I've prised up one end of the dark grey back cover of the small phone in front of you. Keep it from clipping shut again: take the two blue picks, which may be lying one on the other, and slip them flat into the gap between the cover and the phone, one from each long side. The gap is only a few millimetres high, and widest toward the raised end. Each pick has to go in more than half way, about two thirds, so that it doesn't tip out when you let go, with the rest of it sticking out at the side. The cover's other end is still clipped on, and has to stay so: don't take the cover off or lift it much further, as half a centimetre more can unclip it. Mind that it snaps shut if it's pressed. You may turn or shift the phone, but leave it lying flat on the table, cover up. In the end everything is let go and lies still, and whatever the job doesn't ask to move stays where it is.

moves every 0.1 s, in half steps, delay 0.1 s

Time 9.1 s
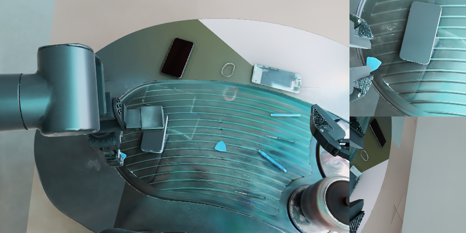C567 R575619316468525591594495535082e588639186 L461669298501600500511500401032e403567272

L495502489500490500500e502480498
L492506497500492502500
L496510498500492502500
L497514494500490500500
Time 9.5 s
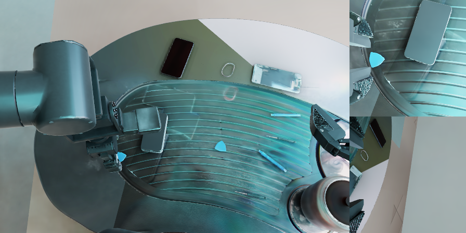C567 R575619316468525591594495535082e588639186 L460670296500600501519501402035e402567271

L497514492500490500500e504492502
L495514493498490500500e506488501
L492510499500494502500
L496504500
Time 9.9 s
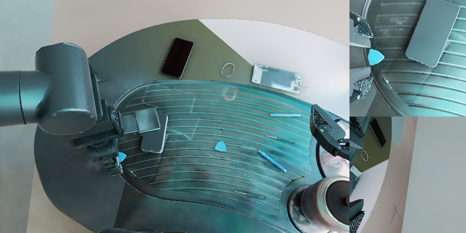C567 R575619316468525591594495535082e588639186 L459672295500600500525500403035e403566271

hold
hold
hold
L500506500
L500512500
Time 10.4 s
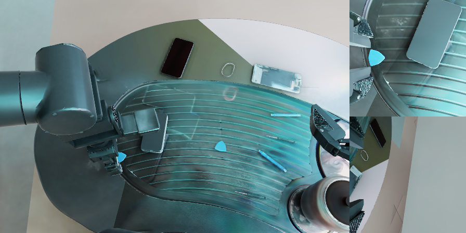C567 R575619316468525591594495535082e588639186 L459673295500600501526501403035e403566271

L500510500
L500508500
L500508502
L500508500e506492503
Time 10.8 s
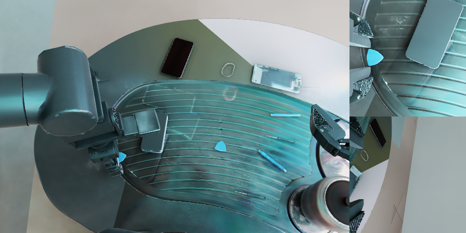C567 R575619316468525591594495535082e588639186 L459675295500600501526500403035e403567272

L500508500e508490503
L498506500
L498508500
L500500500
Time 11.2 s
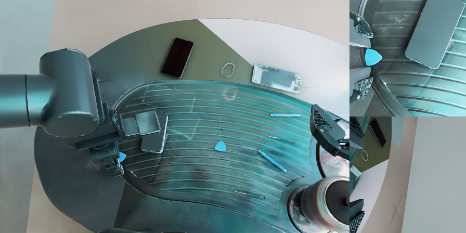C567 R575619316468525591594495535082e588639186 L459676295500600500526500403036e404566272

hold
hold
hold
hold
L498500500
L498500498
L496500498
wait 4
L500500500500500500495
L500500500500500500495
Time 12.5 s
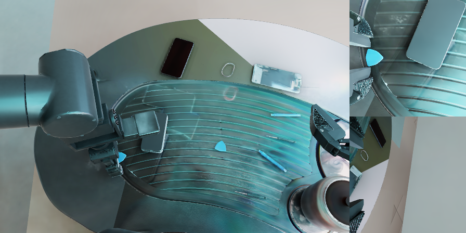C567 R575619316468525591594495535082e588639186 L459676295500600501526501403036e404566272

L500500500500500500492
L500500502500500500493
L500502502500500500494
hold
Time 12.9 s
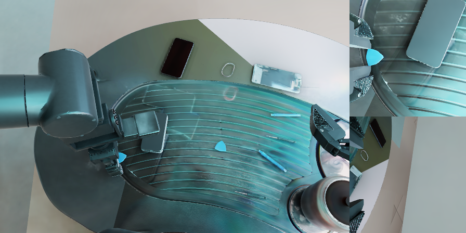C567 R575619316468525591594495535082e588639186 L459676295500600500526500403030e404566272

hold
hold
L498502502502500500507
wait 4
L503492506500504500500
L505484509500510500500
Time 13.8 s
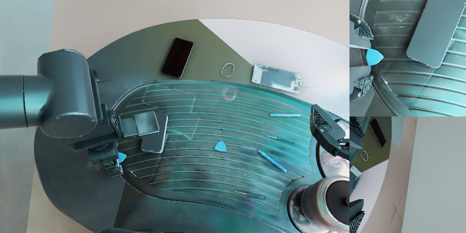C567 R575619316468525591594495535082e588639186 L459675295501600500525500403030e404565272

L510470517500522502500
L517460524502530500500
L522470532504532500500
L520486530502526500500
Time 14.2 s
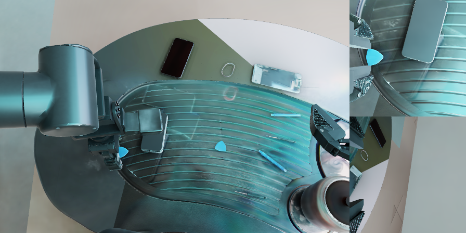C567 R575619316468525591594495535082e588639186 L461670298501600500509500400030e405561272

L517494522500520502500
L508496515500510502500
L508502515502508500500
L508506515500510500500
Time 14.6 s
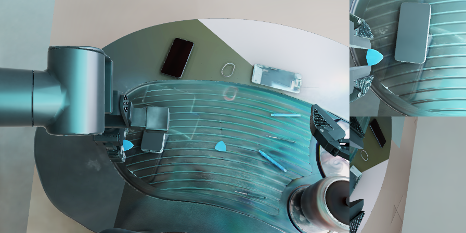C567 R575619316468525591594495535082e588639186 L464669302500600500497500400030e409558273

L510506513500510500500
L508504515502510500500
L508504513500510500500
L508504515500510500500
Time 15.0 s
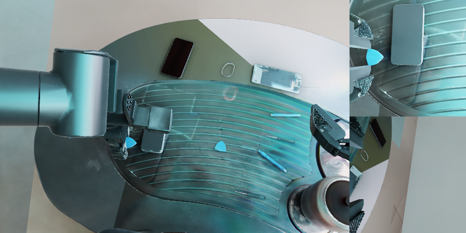C567 R575619316468525591594495535082e588639186 L466670304501600500489500401030e410558274

L505504511500506500500
L503502506
hold
hold
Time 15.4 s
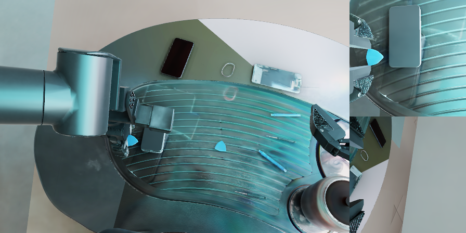C567 R575619316468525591594495535082e588639186 L467671306500600500485500401030e412558274

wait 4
L502502500
L502508500
L502510500
L502508500
L502506500
L502504500
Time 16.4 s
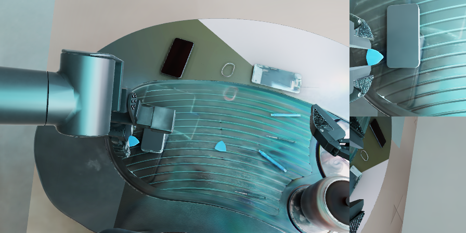C567 R575619316468525591594495535082e588639186 L467672306501600500485500401030e412559275

L504502500
L506500501
L504500502
hold
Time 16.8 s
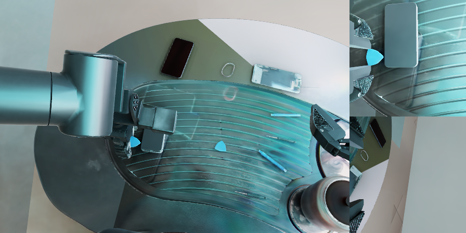C567 R575619316468525591594495535082e588639186 L468673305501600500485500401030e413559275

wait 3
L500498502
L504498500
L508498499
L512500499
L514500500
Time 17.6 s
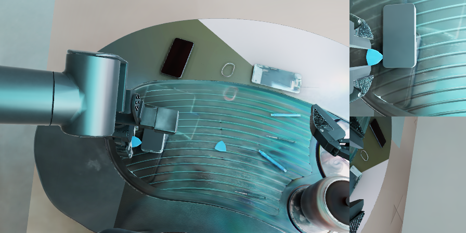C567 R575619316468525591594495535082e588639186 L469672305501600500486500401030e414559276

L514500498
L516500498
L510500499
L510500499
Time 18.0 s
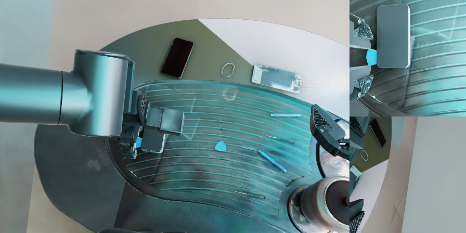C567 R575619316468525591594495535082e588639186 L472672305501600500485500401030e416560277

L512500499
L512500499
L508500501
L504500500
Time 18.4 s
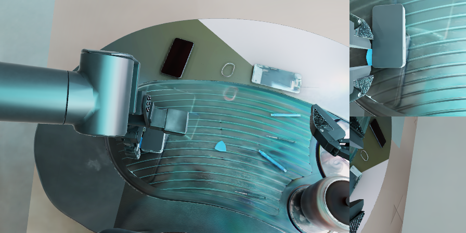C567 R575619316468525591594495535082e588639186 L474672305501600500485500401030e417560277

hold
hold
hold
R492506497497494494500 L500500500500502500514
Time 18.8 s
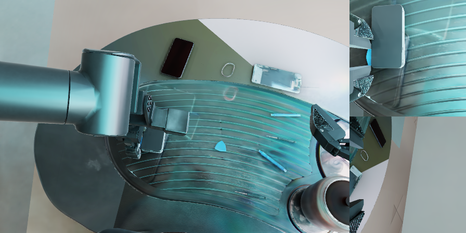C567 R575619316468525591594495535082e589638186 L474672305501600500486500401030e417560277

R481514496493490489500 L500500500500502500510
R469526492488482481492 L498500498500500500507
R460532488485476476492e579448507 L496500498
R458536487485474474488e584440514 L494488501
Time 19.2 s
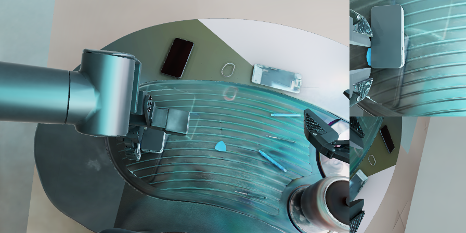C567 R570623315462534586589488544080e596634188 L474672305501600500485500401039e417560277

R460538488485474474491 L492476501
R465534490485476478489 L487454506
R471530491488480479492 L483436508
R475526493490484481495 L483430514
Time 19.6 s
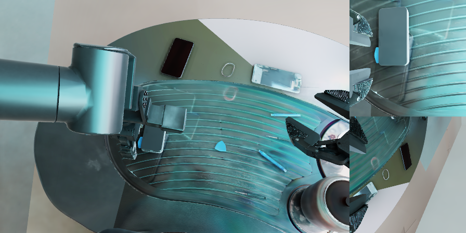C567 R563630313455550574576478561067e611624193 L472666305500600499485499401039e415556275

R473524491488484483492 L464452520
R473524491490482483494e548450547 L445472526e450492471
R475522495490482483495e546446547 L431486526e448500472
R477528493488482481492 L434492524
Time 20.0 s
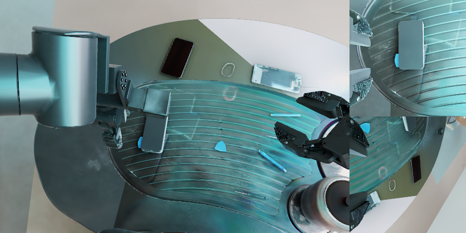C567 R557634311454561564565474571060e620615202 L463657309500600500485500401039e408551270

R477526495490484481494 L433496526
R475526493490484483495 L431496528
R477526493490482483493 L429496528
R477528495490482481494 L429496528
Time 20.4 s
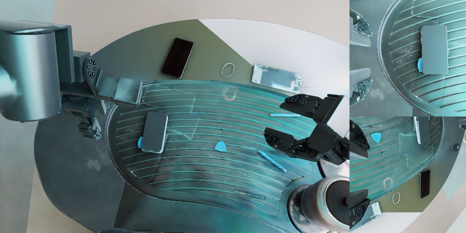C567 R552640309455572554552472581053e626605215 L450656314501600500484500401039e400551264

R477528495490484481495e522420570 L429498528
R479528494490484481492e516404571 L429496528e465516474
R481526496490482483494 L427496529e465520476
R483528496490484483495 L431498528
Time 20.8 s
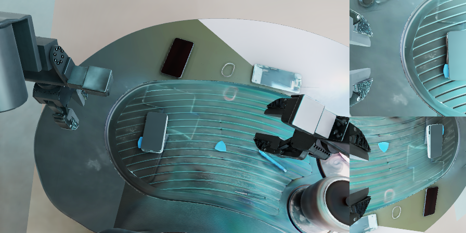C567 R547645308459581542537472589046e629586230 L436655319500600500484500401039e393552259

R481536494487482477493e457290596 L431500526
R479542494485476472494 L429498526
R475548493483474472494 L442498523
R473548491483474474500 L456498517
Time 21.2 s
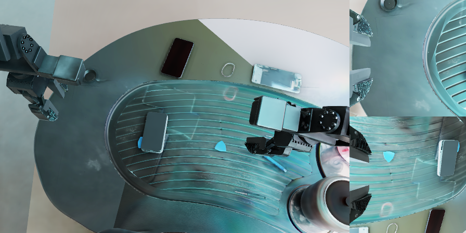C567 R542653306468590528518477595039e620552249 L423655325501600500485500401039e389555256

R471548491485474474500 L479500508
R471546491485474474500 L490502501
R475542493485476478500
R479536496488482481500
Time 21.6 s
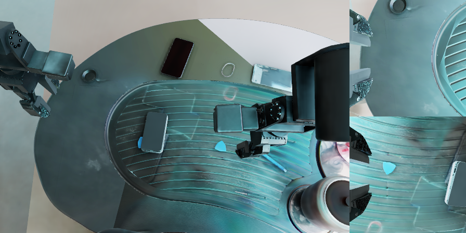C567 R537662304483598513496486599036e600542268 L419655326501600500485500401039e388555255

R484530498490486485500
R490516499495492491500
R494514501497492492500
R494514499495492491500
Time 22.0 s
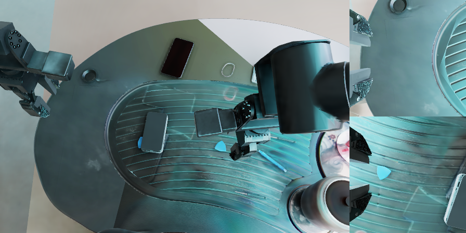C567 R534667304491599506486493599036e588541276 L419655326501600500485500401039e388555255

R494514499495492493500
R494512501497494494500
R494512499497494494500
R494512499495494493500
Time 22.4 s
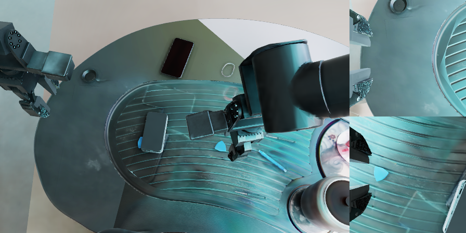C567 R533670303496600503480497598036e582542279 L419655326501600500485500401039e388555255

R496512500495494493500
R496508500498496496500
R498504500
hold
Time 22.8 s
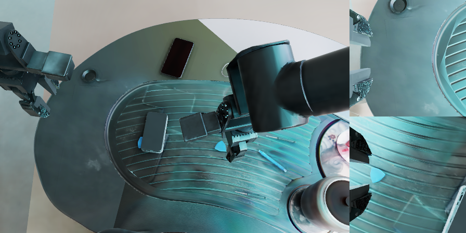C567 R532672303500600500477500597036e578543281 L419655326501600500485500401039e388555255

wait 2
R498504500500496500500
R496510502
R498508500
R498508500500496500500
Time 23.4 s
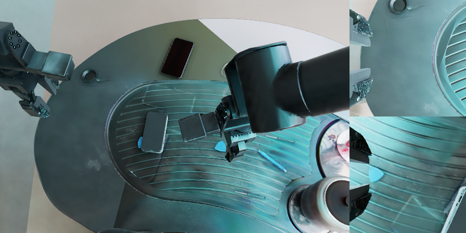C567 R531673303500600500475500597036e577543282 L419655326501600500485500401039e388555255

R496510502500494500500
R498508498
R500506498
R502508500
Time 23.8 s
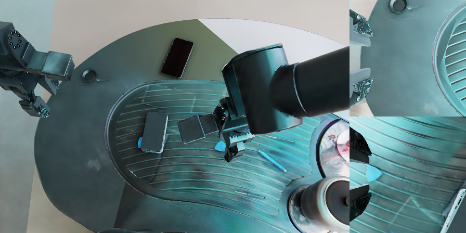C567 R531674303500600500473500596036e577544282 L419655326501600500485500401039e388555255

R500510500
R500508500
R500508500
R500508502
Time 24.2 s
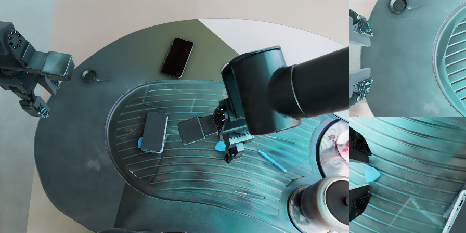C567 R531676303500600500473500596036e576545283 L419655326501600500485500401039e388555255

R500508502
R500500500
hold
R500498500
hold
R500500500500500500495
R500500500500500500495
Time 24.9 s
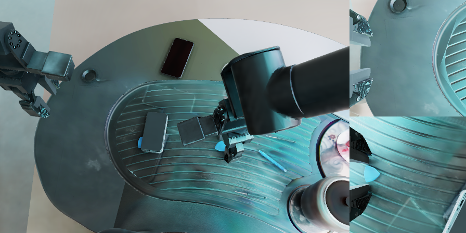C567 R531676303500600500473500596036e576545283 L419655326501600500485500401039e388555255

R500500500500500500492
R500500500500500500492
R500500500500500500492
R500502500500500500494
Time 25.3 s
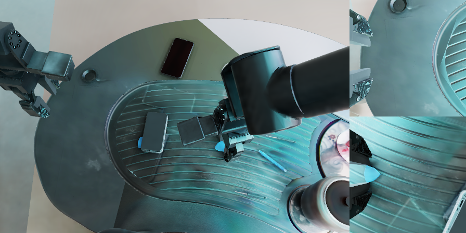C567 R531676303500600499473501596030e576545283 L419655326501600500485500401039e388555255

hold
hold
R490484501500504500500
R480466500500510500506
R454462503502516500500
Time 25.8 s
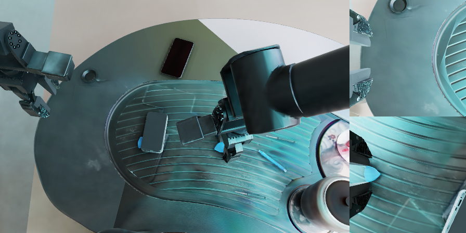C567 R530674302500600498475502597028e575545283 L419655326501600500485500401039e388555255

R436470503502520500500
R436478503502518502500
R436488503502520502500
R434496502500520500500e456530521
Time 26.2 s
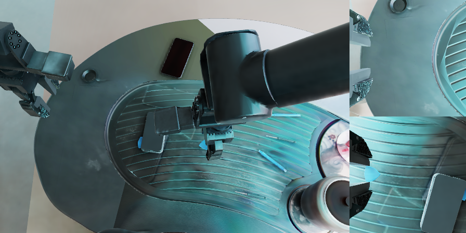C567 R518668302500600499490501599028e567543284 L419655326501600500485500401039e388555255

R434500502500518500500e460536521
R456502499500512502500
R466504500500508500500
R470506499500510500500
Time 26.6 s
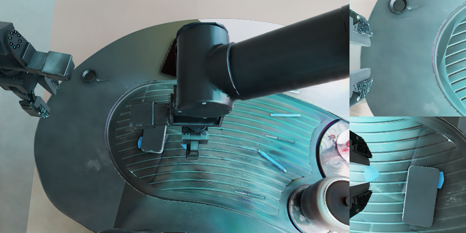C567 R508668302500600499501501600028e560548287 L419655326501600500485500401039e388555255

R468506502500510500500e485530512
R476504503500508500500e493534513
R475504497498506502500
R482502498498506500500
